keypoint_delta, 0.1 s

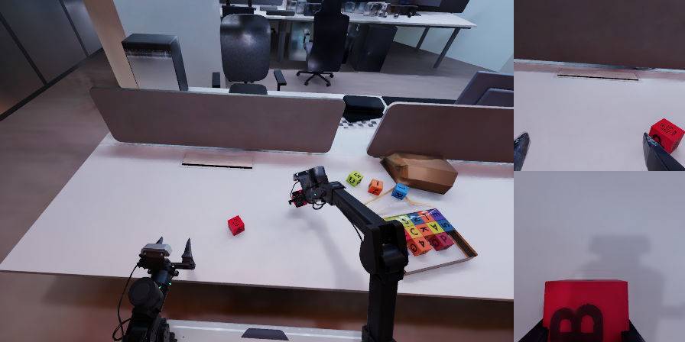R 206 769 577, -20 84 51, 93 0 36, 44. L -244 685 333, 7 4 100, 100 -7 -6, 88. Camera 858, 2 73 69, 100 -3 0

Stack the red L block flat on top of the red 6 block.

R467480486539499518456498486 L500500500
